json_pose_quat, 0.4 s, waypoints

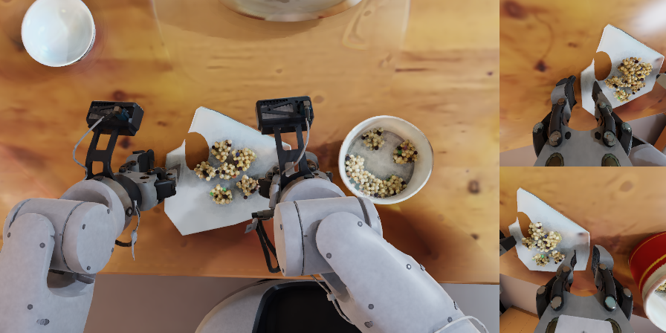R 342 61 21, 32 23 -92, 14 -97 -20, 29. L 338 243 20, 33 -20 -92, -4 -98 20, 29. Camera 303 3 874, 5 13 -99, 3 -99 -13
{"right": {"position": [0.342, 0.061, 0.021], "rotation": [0.110, -0.978, -0.054, -0.169], "gripper": 0.029}, "left": {"position": [0.338, 0.243, 0.020], "rotation": [0.101, 0.980, -0.003, 0.171], "gripper": 0.029}}

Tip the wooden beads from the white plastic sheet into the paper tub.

{"right": {"position": [0.341, 0.060, 0.017], "rotation": [0.109, -0.978, -0.051, -0.169], "gripper": 0.000}, "left": {"position": [0.338, 0.244, 0.018], "rotation": [0.100, 0.980, -0.003, 0.174], "gripper": 0.000}}
